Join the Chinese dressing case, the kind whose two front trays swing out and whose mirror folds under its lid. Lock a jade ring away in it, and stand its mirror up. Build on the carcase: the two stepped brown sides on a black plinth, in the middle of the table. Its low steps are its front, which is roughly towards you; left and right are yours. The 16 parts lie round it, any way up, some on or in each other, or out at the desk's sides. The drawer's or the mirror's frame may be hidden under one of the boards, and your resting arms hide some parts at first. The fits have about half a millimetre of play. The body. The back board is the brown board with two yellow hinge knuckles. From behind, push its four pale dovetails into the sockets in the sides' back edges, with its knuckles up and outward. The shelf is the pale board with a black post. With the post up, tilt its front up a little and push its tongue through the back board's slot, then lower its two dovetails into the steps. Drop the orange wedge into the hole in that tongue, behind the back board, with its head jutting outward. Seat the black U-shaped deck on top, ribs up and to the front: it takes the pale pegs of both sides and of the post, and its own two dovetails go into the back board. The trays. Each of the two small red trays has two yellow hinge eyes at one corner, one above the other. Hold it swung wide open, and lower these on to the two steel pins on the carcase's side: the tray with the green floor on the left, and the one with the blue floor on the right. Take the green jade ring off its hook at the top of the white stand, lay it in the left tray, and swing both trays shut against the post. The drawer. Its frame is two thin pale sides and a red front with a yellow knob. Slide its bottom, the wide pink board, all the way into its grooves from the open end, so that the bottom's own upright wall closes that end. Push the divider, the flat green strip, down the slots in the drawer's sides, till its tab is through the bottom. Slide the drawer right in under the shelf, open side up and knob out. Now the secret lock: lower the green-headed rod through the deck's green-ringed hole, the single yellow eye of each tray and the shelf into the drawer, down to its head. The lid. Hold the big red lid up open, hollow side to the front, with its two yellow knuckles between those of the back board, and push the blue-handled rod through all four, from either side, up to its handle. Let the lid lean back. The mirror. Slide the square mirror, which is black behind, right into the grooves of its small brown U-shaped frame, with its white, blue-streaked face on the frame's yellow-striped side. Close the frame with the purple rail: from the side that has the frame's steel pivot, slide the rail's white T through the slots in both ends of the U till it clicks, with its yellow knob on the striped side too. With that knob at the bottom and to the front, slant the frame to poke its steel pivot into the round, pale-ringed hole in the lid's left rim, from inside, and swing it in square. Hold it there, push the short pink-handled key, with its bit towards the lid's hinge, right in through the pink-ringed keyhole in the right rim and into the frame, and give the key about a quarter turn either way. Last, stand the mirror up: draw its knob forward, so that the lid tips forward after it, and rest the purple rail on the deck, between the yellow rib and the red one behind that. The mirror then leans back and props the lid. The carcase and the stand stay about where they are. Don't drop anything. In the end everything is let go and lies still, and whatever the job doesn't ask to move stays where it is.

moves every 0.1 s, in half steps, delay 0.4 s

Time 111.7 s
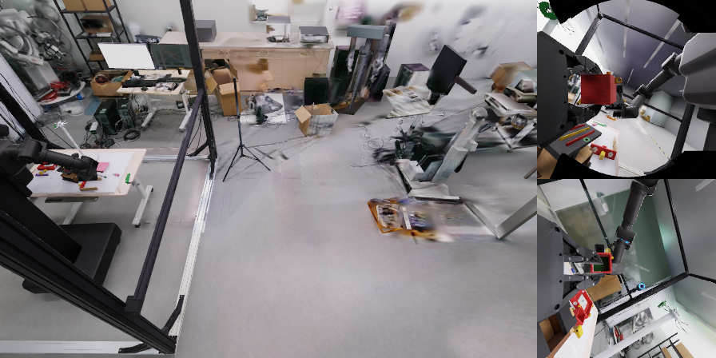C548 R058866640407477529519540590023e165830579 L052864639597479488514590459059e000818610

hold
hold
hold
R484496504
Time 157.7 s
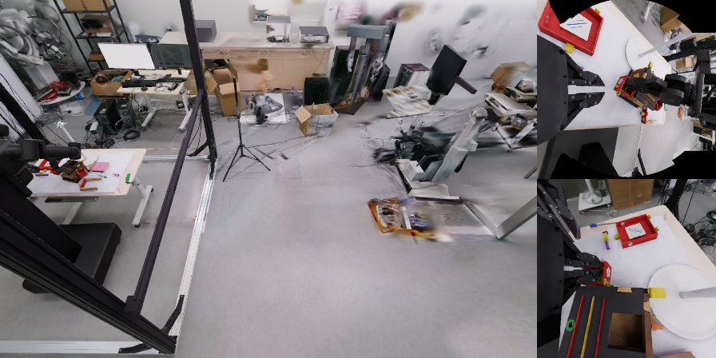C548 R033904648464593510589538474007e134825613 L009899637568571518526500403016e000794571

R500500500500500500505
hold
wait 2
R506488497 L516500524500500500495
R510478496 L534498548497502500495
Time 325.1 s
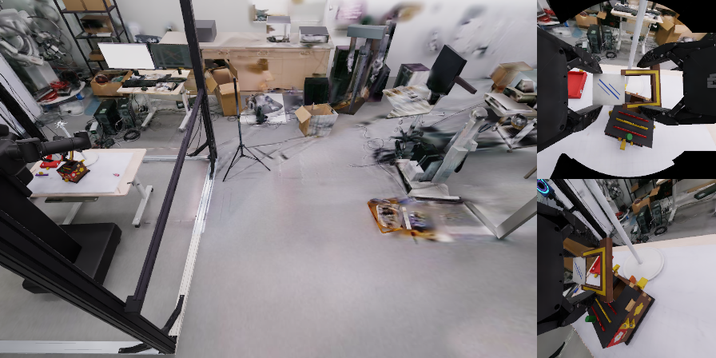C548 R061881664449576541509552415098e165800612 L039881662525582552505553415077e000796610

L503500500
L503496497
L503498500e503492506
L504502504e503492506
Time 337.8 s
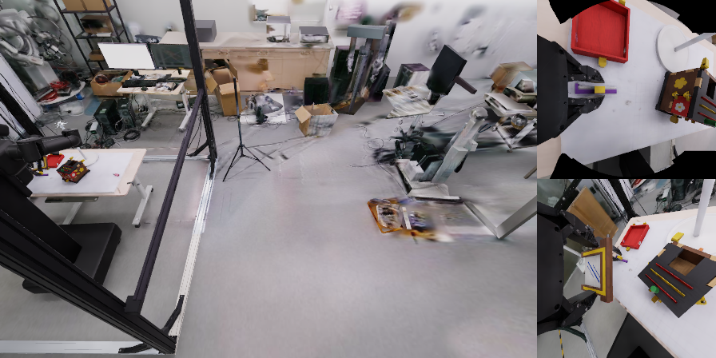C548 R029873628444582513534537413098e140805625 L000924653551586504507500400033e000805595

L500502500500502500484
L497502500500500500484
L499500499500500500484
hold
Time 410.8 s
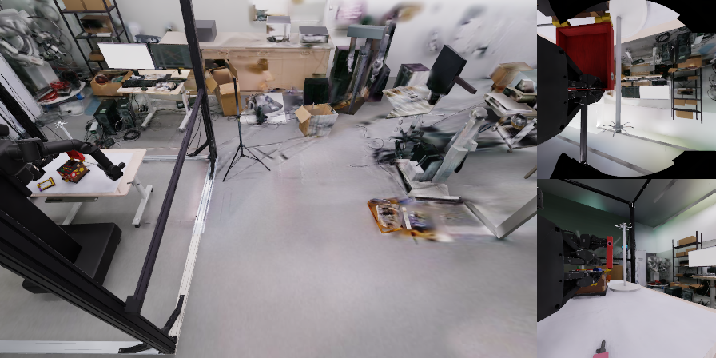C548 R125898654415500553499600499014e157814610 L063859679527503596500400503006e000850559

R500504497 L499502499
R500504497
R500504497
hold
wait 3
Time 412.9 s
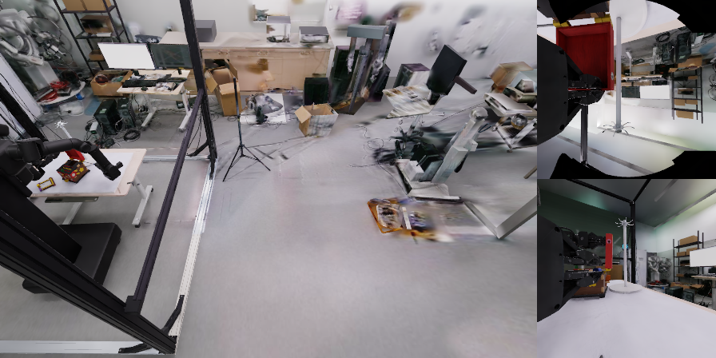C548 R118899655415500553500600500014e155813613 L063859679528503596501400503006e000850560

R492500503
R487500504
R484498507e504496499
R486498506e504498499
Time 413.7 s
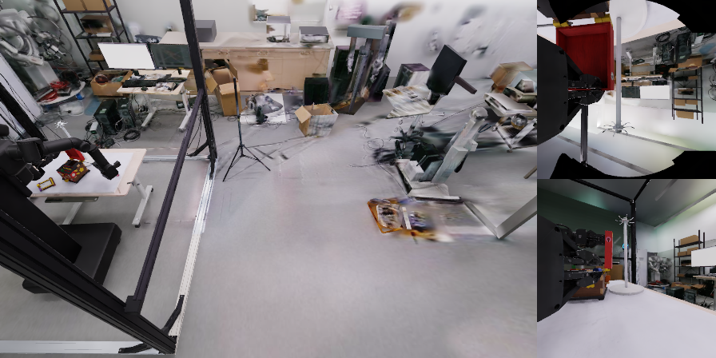C548 R113899657415500553500600500014e154812614 L063859679528503596501400503006e000850560

R486500506
R469500511
R458500514
R458498514
R459498513
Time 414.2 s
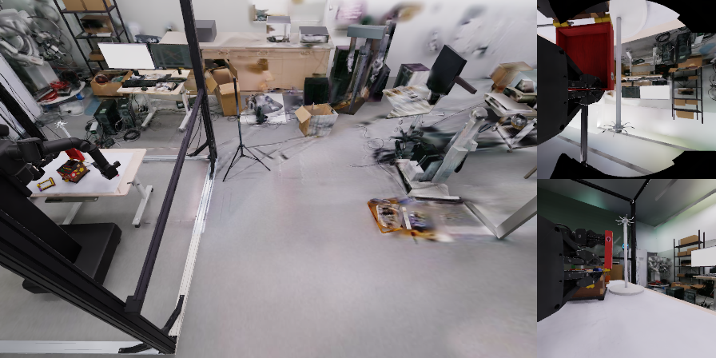C548 R112899657415500553500600500014e154811615 L063859679528503596501400503006e000850560

R459498513
R469500509
R479500507
R483500506
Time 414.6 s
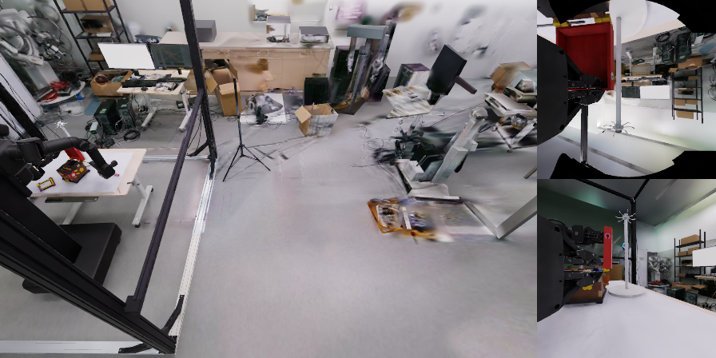C548 R104899660415500553500600500014e151811616 L063859679528503596501400503006e000850560

R483500506
R480500506
R477500506
R480500503
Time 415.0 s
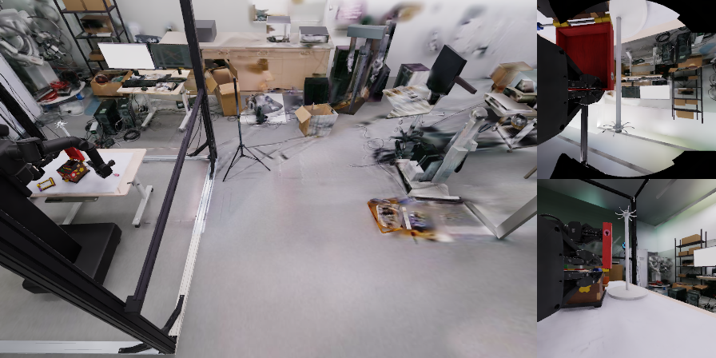C548 R099899662415500553500600500014e149811618 L063859679528503596501400503006e000850560

R483500503
R487500501
R486500503
R486500503e484500507
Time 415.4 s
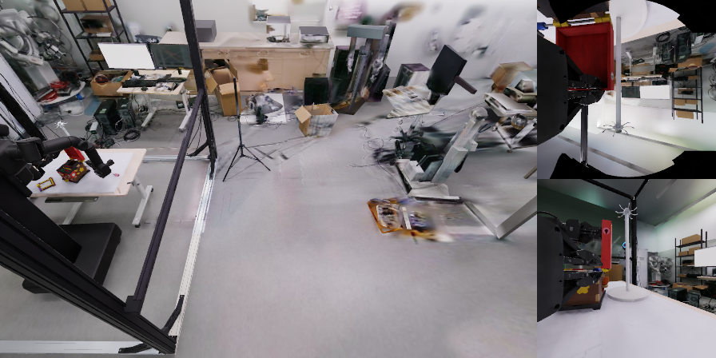C548 R096898663416500554500600500014e148811618 L062859679528503596501400503006e000850560

R486500503e484500507
R494500500
hold
hold
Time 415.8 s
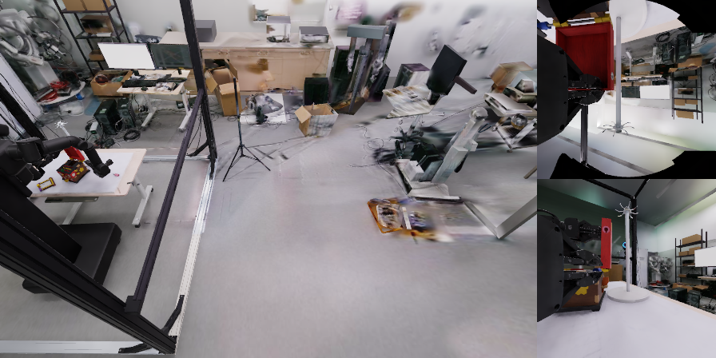C548 R093898663416500554500600500014e147811619 L062859679528503596501400503006e000850560

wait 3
R494500500
R489500503
R486500503
R483500503
R483500503
R483500503
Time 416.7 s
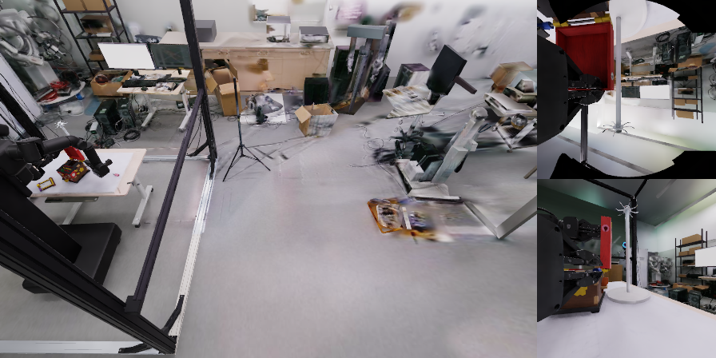C548 R092898664416500554500600500014e145811620 L062859679528503596501400502006e000850560

R489500503
R493500501
R493500501
R493500501
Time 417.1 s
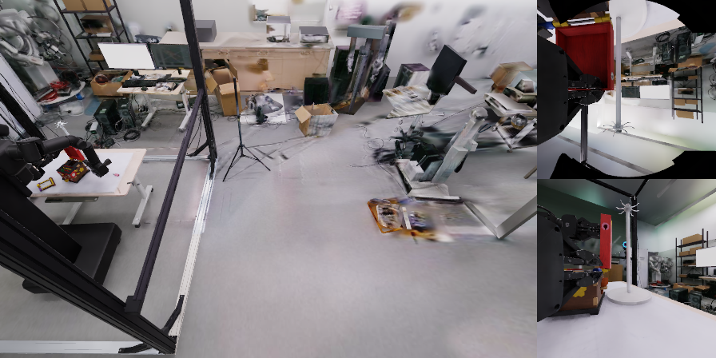C548 R090898664416500554500600500014e144810620 L062859679528503596501400503006e000850560

R493500501
R493500501
R494500500
R494500500
R494500500
R494500500
R494500500
R494500500
R494500500
R494500500
R494500500
R496500501500500500517
R497500500500500500517
R497498500501500501514
R504500499501500499506
R506500500
R506502500
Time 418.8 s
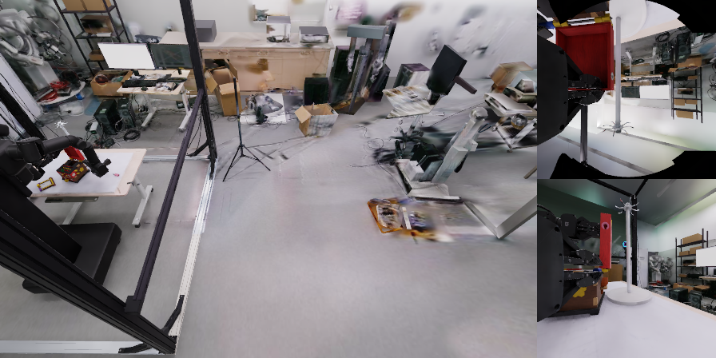C548 R088898665415500553500600500026e144810621 L062859679527503596501400503006e000850560

R506502500
R507502499
R507502499
R507502499
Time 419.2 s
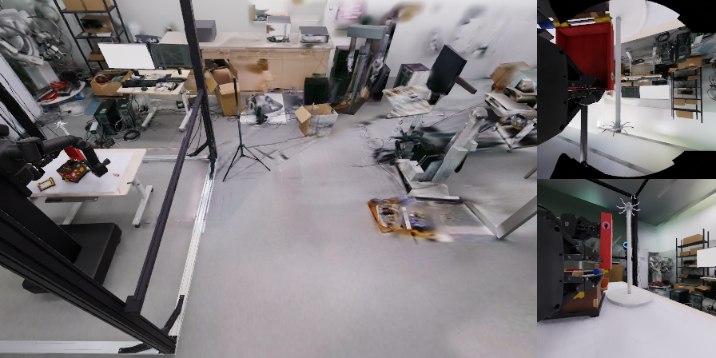C548 R088898665415500553500600500029e144810621 L062859679527503596501400503006e000850560

R507502499
R507502499
R506502500
R504500501
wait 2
R520500489 L501502504497500500496
R534500480 L503502508494500500496
R538502479 L504502510493500501496
R528502483 L503502508493500501496
R524502484 L503502506
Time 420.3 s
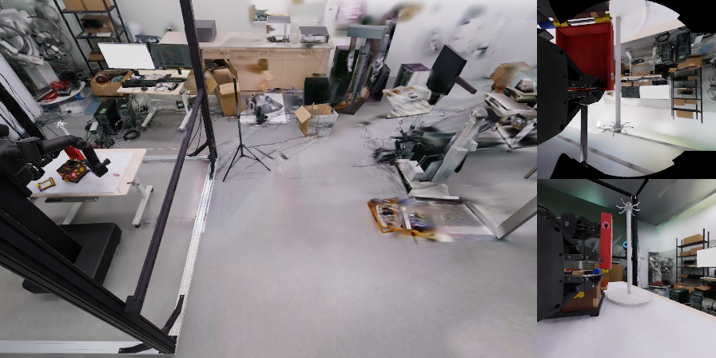C548 R089898664415500553500600501029e144810620 L062859679527503596501400503006e000850561

R513502490 L504502510493500501496
R504502496 L506504514490500501496
L504502513490500501496
L504504513492500503496
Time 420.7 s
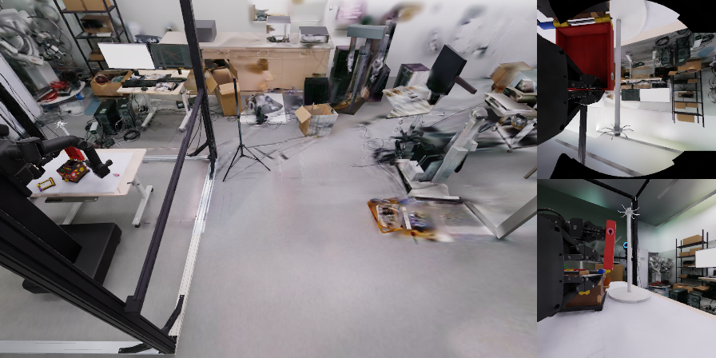C548 R095898661415500553500600501029e147810619 L063860681527507596502400507006e000850562

L506504514492500503496
L506502514490500501496e499496527
L503502508493500501496e497496520
hold
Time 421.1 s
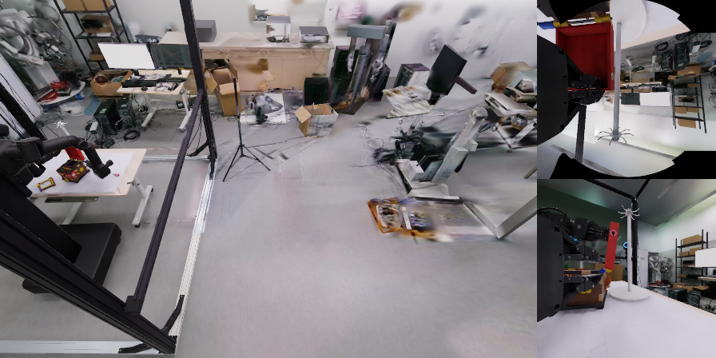C548 R096898660415500553501600501029e147810619 L063860683527514595504401513006e000849565

hold
hold
L501500499500500500517
L501500499500500500517
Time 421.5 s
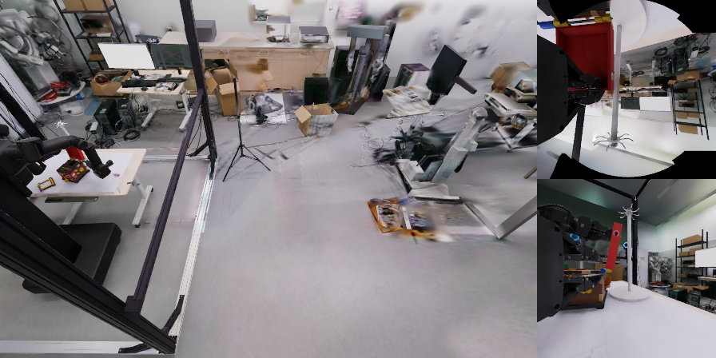C548 R096898660415500553501600501029e147810619 L064861685527518595505402518006e000849568

L500500500500500500515
L499500501500500500507
hold
hold
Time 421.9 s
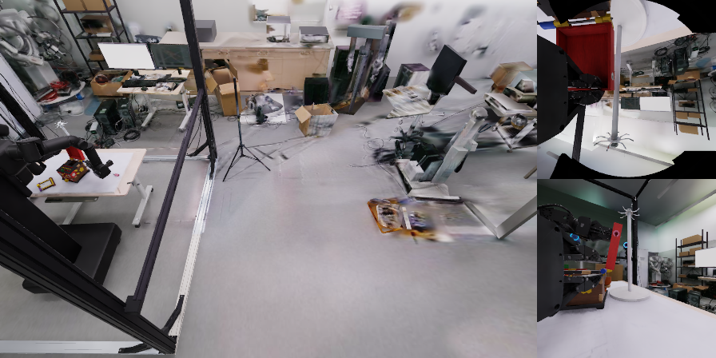C548 R096898660415500553501600501029e147810619 L064861685527518595505402518015e000849568

hold
hold
hold
hold
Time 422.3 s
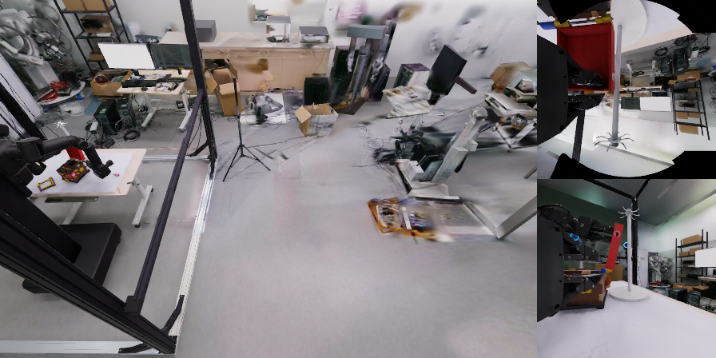C548 R096898660415500553501600501029e148810619 L064861685527518595505402518022e000849567

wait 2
R506496497493508510500 L491496472
R511492494484516518500 L481492442500502503500
R511496494486514514500 L486500443
R511494497486514517500 L483518458497512511506
R514490497482518524500 L477528463499522521506
R516490493479520524500 L466538463497526528509
R516490493479522524500e531502480 L470536465497526528506
R516488493477522526500e534502477 L469536466499526527509
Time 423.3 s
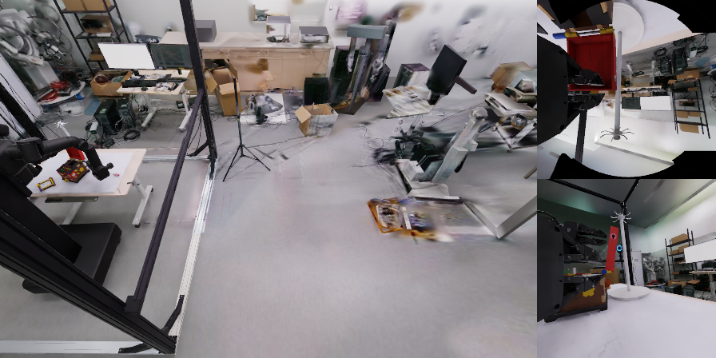C548 R098897659421496561488599491029e150811617 L062860676530519593509402517023e000847563

R517490491477522526500 L470536468499526527507e432454497
R517490494479520524500 L470534468499526527510e439452499
R514490494480520526500 L467534468499524527507
R517490494480522526500 L467534468497524528510
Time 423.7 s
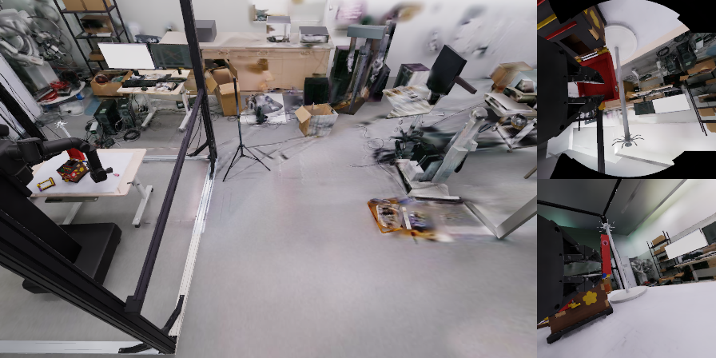C548 R101895657432494573469593479029e154812614 L055868669543528586531406515032e000839563

R514492491479522524500e530500476 L469532469499526527507
R516490493479520524500e535498473 L469534469499526527510
R518488493477522526500 L467536468499526527507
R517492494479522524500 L469534466499526527509
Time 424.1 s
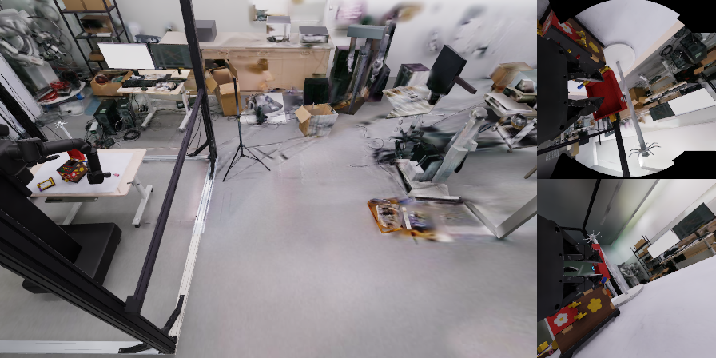C548 R105893656445494583449581472029e159812610 L049875662551539577551415508042e000828563

R514494491480520526500 L467536468499526527507
R516496493480520526500e530502467 L467538468499526527510
R518498493479522524500e532502462 L466540469499526527508
R523500494480524526500 L463544469499526527511
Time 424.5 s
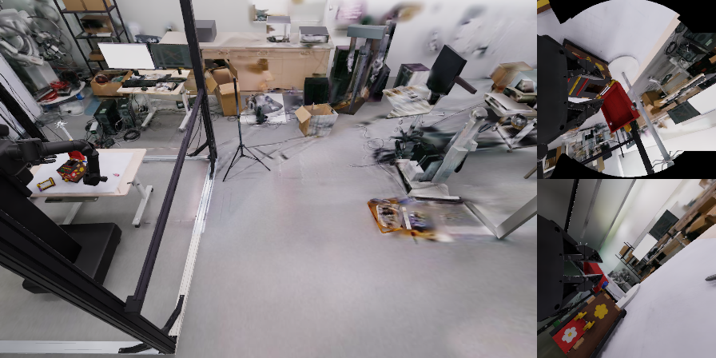C548 R108891654461501592430564469029e165812605 L042883654557552564569428497053e000818566

R518504496480522526500 L463546469500526528508
R518508496480522526500 L463546469499524527511
R520510494480522526500e517508472 L463546469497524528508
R518512496482522524500e518508467 L463546469499526527511
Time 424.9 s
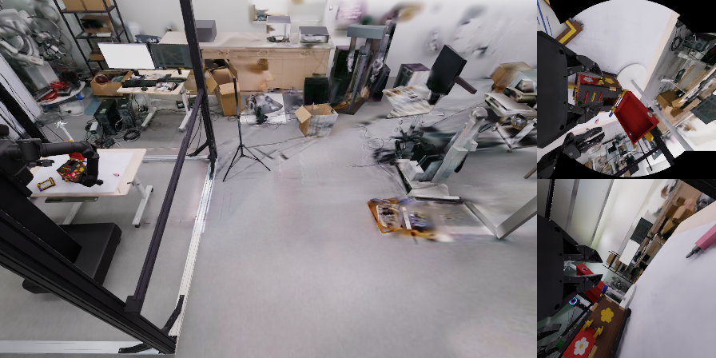C548 R112891653473507596417548473029e168812601 L036890647558562553579440484062e000812567

R524512496482524524500 L465546470499526527508
R521512496480522526500 L463548469499526527511
R518512496480522526500 L465546470499524527508
R518510496482522524500 L466546466499524527511
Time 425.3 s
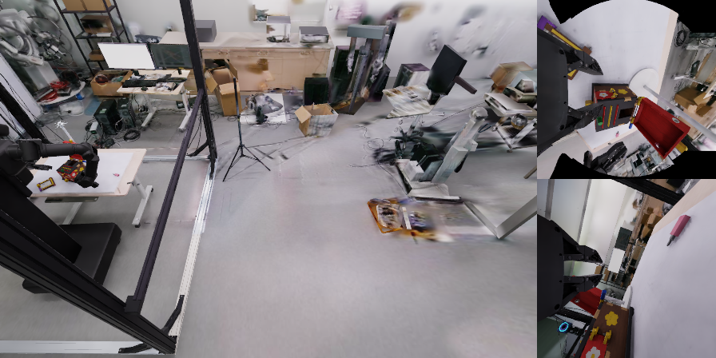C548 R116893652486518597406529482029e171813597 L029900640553573542585457469074e000808569

R518510496482522524500 L467546468499526527508
R521510496482522524500 L470546468497526525511
R518510496482522524500 L470544470497526525508e513522504
R518510496482522524500 L470544468497526525511e513524504
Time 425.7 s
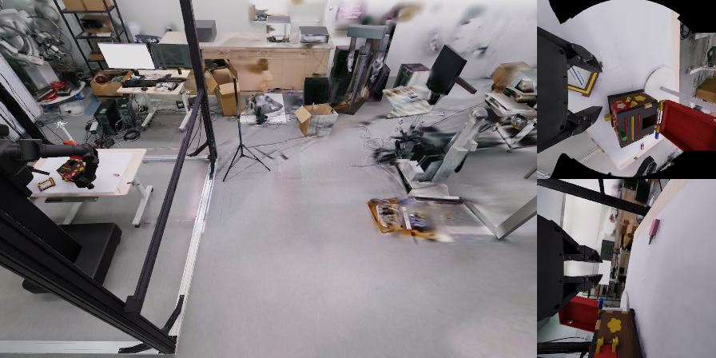C548 R120896651498530595401510495029e172814594 L021910634544584532585473454085e000808571

R517510497483522526500e514492483 L472546466497524525508
R518508499483522526500e517490483 L472548463497526525511
R520508497482524524500 L472546466497526525509
R518508496482522524500 L486528477497514514506
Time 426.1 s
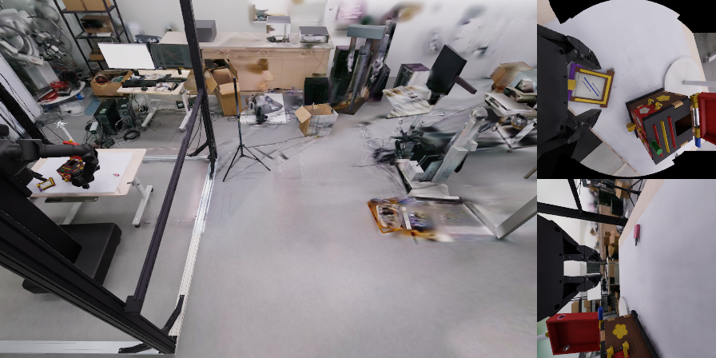C548 R125899650508546589401491513029e175812592 L013920626530593523577491436098e000811573

R517506500483522526500 L501508493
R521506501483522526500
R518504504483522526500
R520504506485524524500
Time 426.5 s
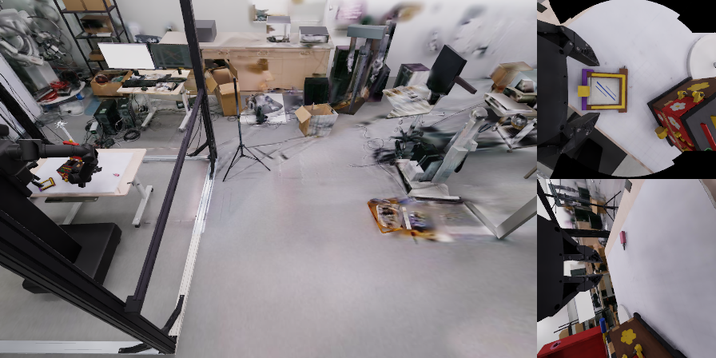C548 R128902648512558581407479529029e177810590 L008927621520596518568500427107e000814574

R517504506486522525500
R518506507486522525500
R521506510485522524500
R520504511486522525505
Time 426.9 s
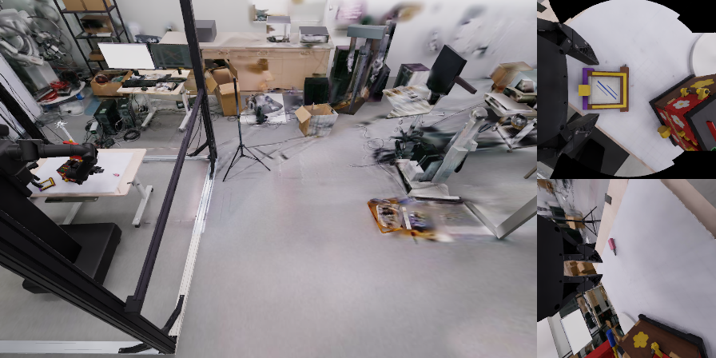C548 R133905647513571569418469548029e181805587 L008927621520596518568500427108e000815574

R521504513486522525505
R521504513486522525500
R523504517486522525500
R526504517487522524500
